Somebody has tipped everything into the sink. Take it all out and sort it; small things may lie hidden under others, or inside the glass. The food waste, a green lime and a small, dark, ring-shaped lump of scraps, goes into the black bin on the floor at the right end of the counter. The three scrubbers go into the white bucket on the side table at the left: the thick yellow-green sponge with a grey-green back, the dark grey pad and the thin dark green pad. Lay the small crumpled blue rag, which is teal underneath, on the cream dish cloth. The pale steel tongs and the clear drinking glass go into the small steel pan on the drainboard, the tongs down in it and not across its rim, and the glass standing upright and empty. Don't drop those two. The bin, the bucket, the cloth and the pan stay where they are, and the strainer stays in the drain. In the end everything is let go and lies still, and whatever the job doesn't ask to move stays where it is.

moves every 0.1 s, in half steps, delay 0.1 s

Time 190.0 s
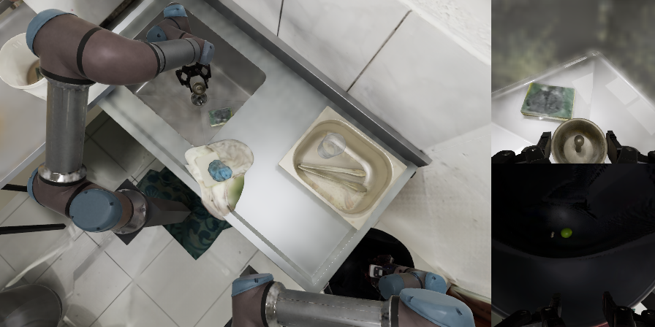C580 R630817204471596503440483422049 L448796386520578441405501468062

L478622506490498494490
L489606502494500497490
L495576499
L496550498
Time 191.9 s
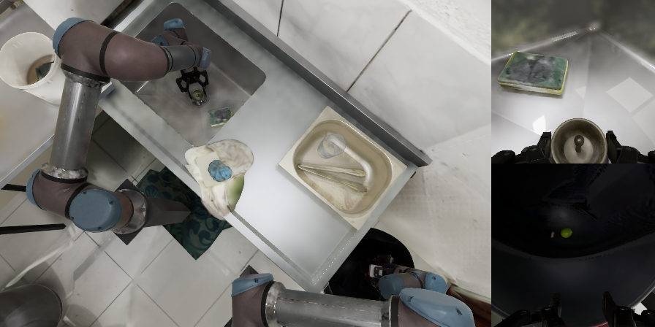C580 R630817204471596503440483422049 L445816387522574437405501468062

L499534503
L499524503
L498514501
L498508501
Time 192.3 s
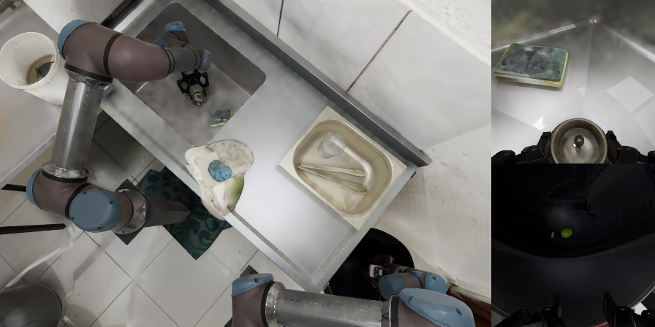C580 R630817204471596503440483422049 L445820388522574437405501468062

L498504501
hold
L501500502501500502514
L501500502501500502514
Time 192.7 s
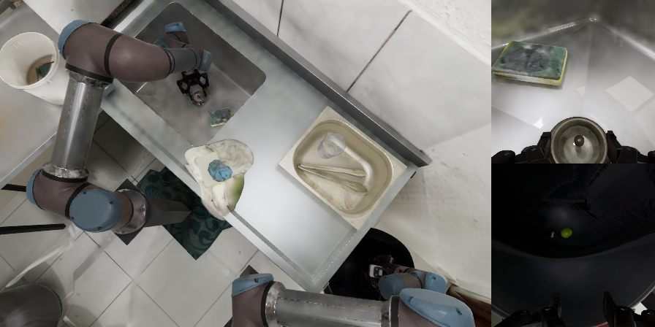C580 R630817204471596503440483422049 L445820388522574437405501468062

L501500502500500500514
L500500500500500500514
L502498499500500500514
hold
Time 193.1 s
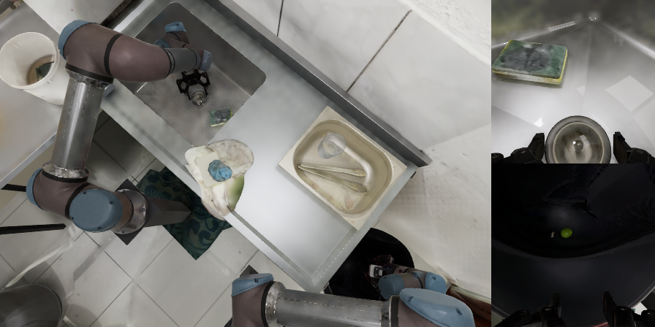C580 R630817204471596503440483422049 L445820388522575437405501468076

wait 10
L496476509
L492452518
L498422508502502499500
L504402495502504496500
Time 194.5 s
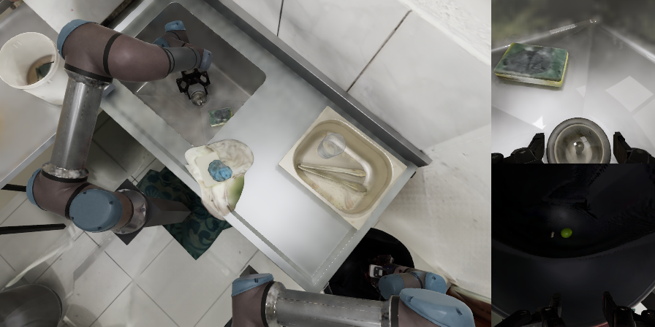C580 R630817204471596503440483422049 L444817389522575437405501468076

L526388450507512489500
L543382407511518484500
L564400368519524477500
L574418338524526474500
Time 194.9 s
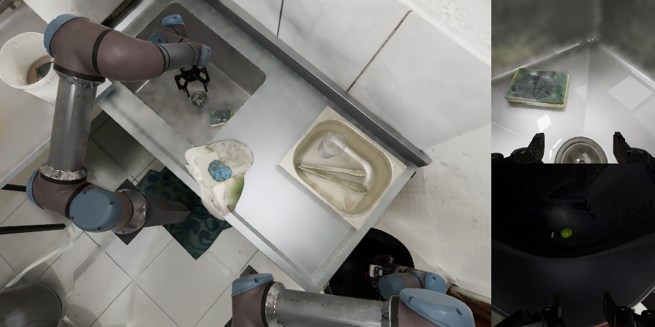C580 R630817204471596503440483422049 L448803383523576439404507473076

L572458342522522478500
L566490352518516483500
L551520382512510488500
L539538408506506494500
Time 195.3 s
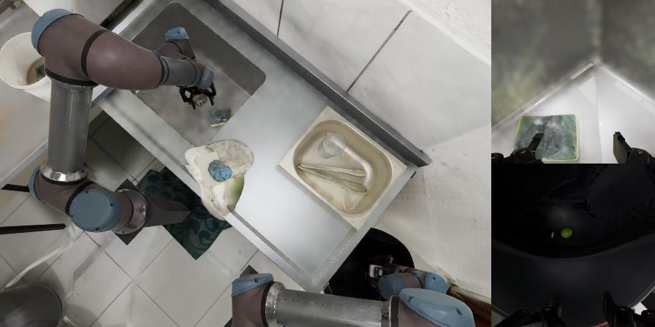C580 R630817204471596503440483422049 L457799364524579444403517482076

L525536439
L515526463
L506520478
L503512489
